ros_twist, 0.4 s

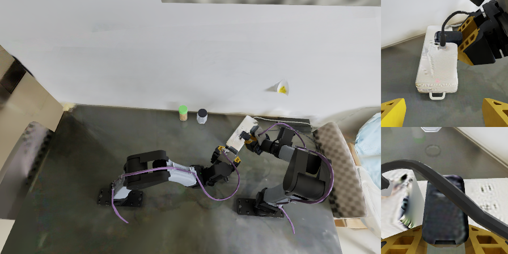R 311 -271 58, 52 66 -54, 80 -60 5, 28. L 216 -172 93, 77 -54 -33, -58 -82 -1, 66. Camera -112 -8 930, 48 3 -88, 7 -100 0

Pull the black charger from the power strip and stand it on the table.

right_twist: {linear: {x: -0.002, y: 0.003, z: 0.001}, angular: {x: 0.00, y: 0.00, z: 0.01}}
right_gripper: {position: 0.012}
left_twist: {linear: {x: 0.000, y: 0.000, z: 0.000}, angular: {x: 0.00, y: 0.00, z: 0.00}}
left_gripper: {position: 0.064}
